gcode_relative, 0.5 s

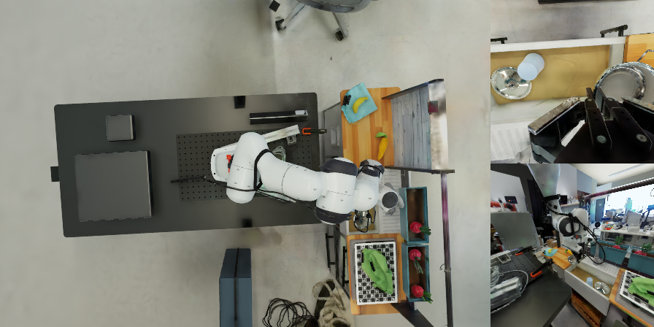R 562 -119 65, -1 7 -100, 1 100 7, 7. Camera 12 62 2009, -1 -3 -100, 100 -1 -1

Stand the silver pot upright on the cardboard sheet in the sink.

G91 G1 X3.3 Y-27.0 Z-61.0 A-0.1 B1.1 C-4.9 S0.0
